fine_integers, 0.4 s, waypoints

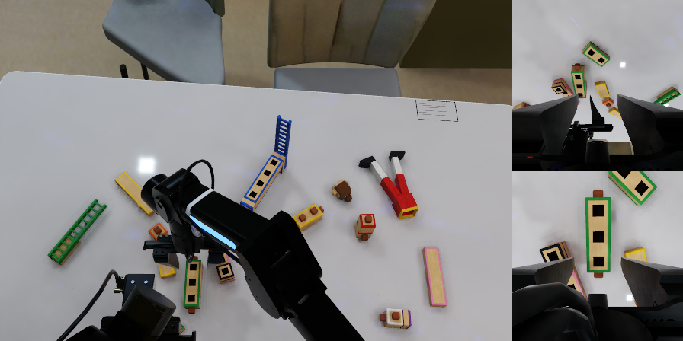R 342 99 68, -18 0 -98, 4 100 0, 59. L 190 155 186, 38 -1 -92, 4 100 1, 47. Camera 6 -11 1023, 50 -2 -86, -4 -100 1
34229,9890,6799,-638,-29612,-13,5851,19048,15516,18556,581,27484,-37,4719

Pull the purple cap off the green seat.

33993,9923,4017,-589,-29625,-29,5946,19078,15497,18564,580,27471,-32,4884
